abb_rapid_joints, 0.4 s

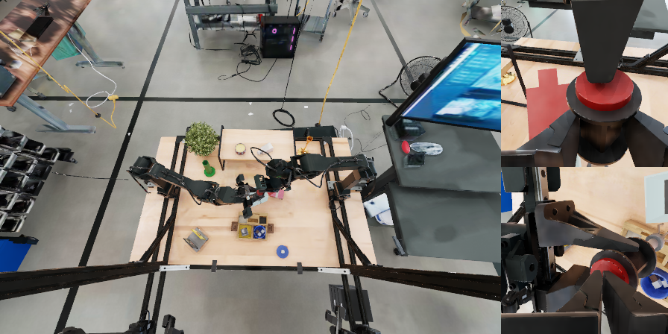R joints 8 95 100 -55 -4 86, -65 -29 290, -14 62 -77, 18 -75 -63, 0. L joints -16 93 66 4 -29 -11, -68 -22 248, 22 -91 -35, -97 -24 0, 25. Camera -302 11 1037, 42 1 -91, 1 -100 0
T_ROB_R: MoveAbsJ [7.9,95.5,100.5,-54.7,-4.3,85.5], vmax, fine, tool0;
T_ROB_R: g_MoveTo 0.0;
T_ROB_L: MoveAbsJ [-16.3,93.0,66.1,4.0,-29.0,-11.1], vmax, fine, tool0;
T_ROB_L: g_MoveTo 25.3;

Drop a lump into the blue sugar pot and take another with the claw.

T_ROB_R: MoveAbsJ [6.1,95.5,100.5,-55.1,-5.3,84.0], vmax, fine, tool0;
T_ROB_L: MoveAbsJ [-14.6,92.3,65.2,4.6,-27.4,-10.4], vmax, fine, tool0;
T_ROB_L: g_MoveTo 10.8;
